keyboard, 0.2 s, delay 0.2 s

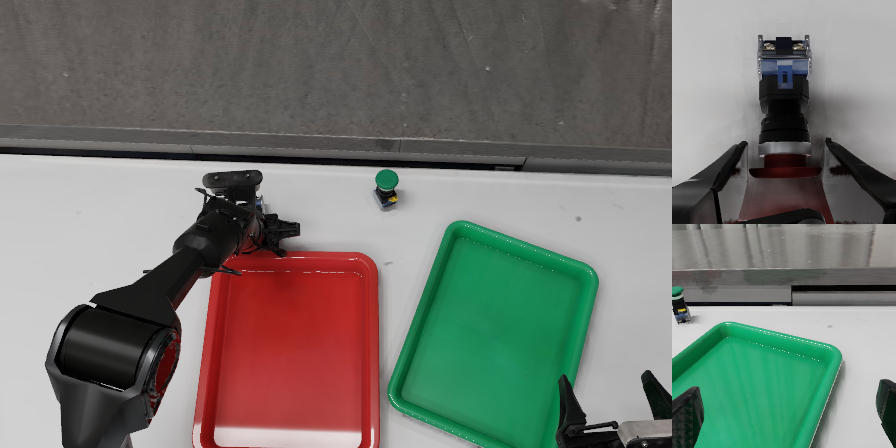R 315 753 164, -6 25 97, 100 2 6, 97. L -154 867 432, -3 91 41, 100 1 5, 44. Camera 898, -2 89 46, 100 2 0

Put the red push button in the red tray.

L> a1 r20 x19
